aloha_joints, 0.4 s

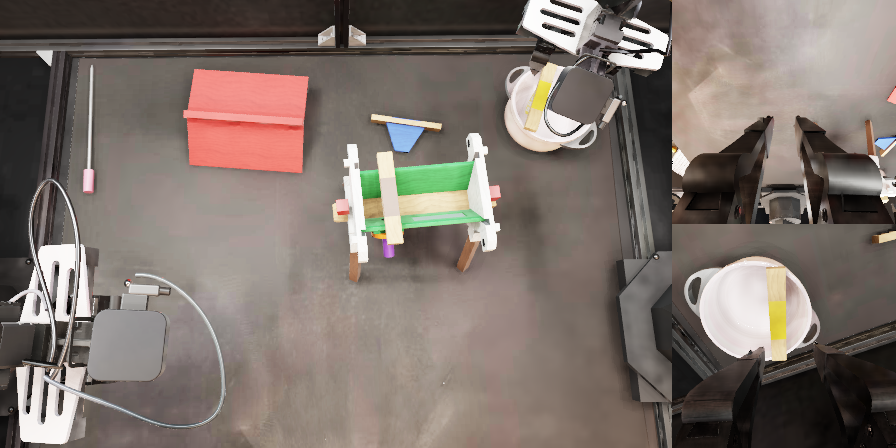R joints -56 4 16 -2 67 -126, 315 -273 127, 3 1 -100, 35 94 2, 36. L joints -4 -27 33 4 68 -3, -3 200 212, 0 -31 -95, 100 0 0, 15. Camera 4 -1 705, 20 1 -98, -1 -100 -1
[-0.066, -0.468, 0.575, 0.071, 1.184, -0.058, 0.26, -0.985, 0.069, 0.282, -0.029, 1.166, -2.196, 0.62]

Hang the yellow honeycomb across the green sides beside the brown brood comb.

[-0.066, -0.468, 0.575, 0.071, 1.184, -0.058, 0.27, -1.006, 0.096, 0.290, -0.021, 1.157, -2.209, 0.64]
